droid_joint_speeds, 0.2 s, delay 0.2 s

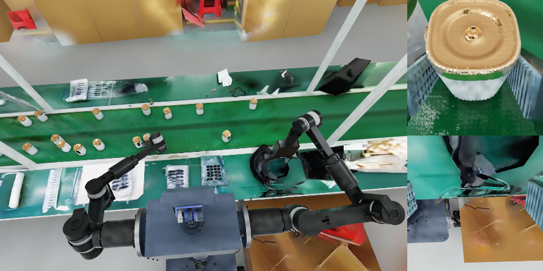R joints 20 5 -111 98 107 29, 321 -442 281, 1 -1 -100, -3 -100 1, 84. L joints 22 81 -54 154 -73 85, 653 294 35, 60 40 -70, 55 -83 0, 49. Camera -137 -40 1398, 50 -3 -87, -8 -100 -1

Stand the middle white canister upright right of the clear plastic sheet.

[0.00, 0.00, 0.00, 0.00, 0.00, 0.00, 0.00, -0.06, -0.05, -0.09, -0.05, -0.05, 0.02, 0.50]
